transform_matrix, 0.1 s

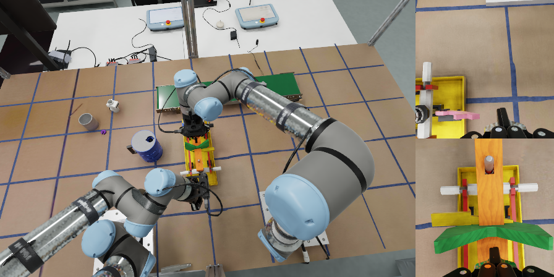R 353 14 177, -24 0 -97, 0 100 1, 0. L 113 12 169, 0 -37 -93, -100 0 0, 0. Camera -36 -11 1019, 42 -3 -91, -11 -99 -2
right matrix: -0.970 0.000 -0.245 0.353 -0.001 1.000 0.005 0.014 0.245 0.005 -0.970 0.177; gripper: 0.000
left matrix: 0.002 -1.000 -0.001 0.113 -0.928 -0.002 -0.372 0.012 0.372 0.002 -0.928 0.169; gripper: 0.000

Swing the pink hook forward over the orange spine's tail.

right matrix: -0.970 0.000 -0.244 0.354 -0.001 1.000 0.004 0.013 0.244 0.004 -0.970 0.172
left matrix: 0.002 -1.000 -0.001 0.113 -0.929 -0.001 -0.371 0.011 0.371 0.002 -0.929 0.169
